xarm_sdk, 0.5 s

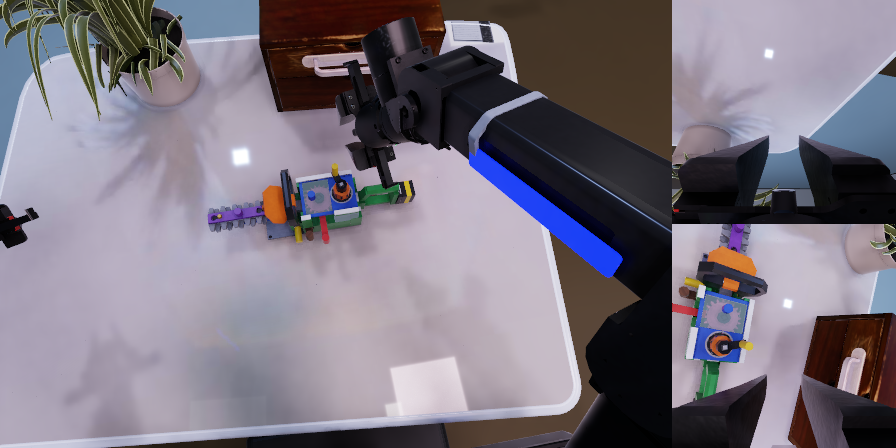R 500 -93 270, 44 33 -84, 84 17 51, 30. L 458 463 217, 53 17 -83, -25 97 4, 30. Camera 206 -40 759, 30 -3 -95, -16 -99 -2
right.set_servo_cartesian([500.2, -93.3, 270.1, 148.7, -11.8, 108.5])
right.set_gripper_position(286)
left.set_servo_cartesian([458.3, 462.8, 216.9, 177.2, 33.8, -166.8])
left.set_gripper_position(281)

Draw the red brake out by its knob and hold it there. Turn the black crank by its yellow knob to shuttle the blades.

finish()
